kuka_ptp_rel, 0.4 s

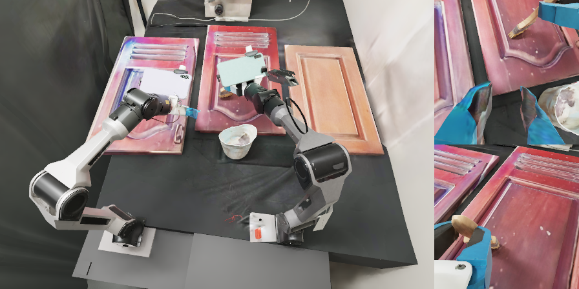R joints 23 93 -65 4 8 134, 511 -89 167, 81 25 -54, 29 -96 0, 25. L joints -27 82 -72 5 47 118, 375 53 169, 54 -34 -77, -31 -93 19, 29. Camera -160 -35 883, 48 0 -88, -1 -100 -1

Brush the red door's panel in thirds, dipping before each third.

R: PTP_REL {A1 0.47, A2 -2.32, A3 2.49, A4 0.28, A5 0.13, A6 -0.40}
R: GRIP(0.0)
L: GRIP(30.2)
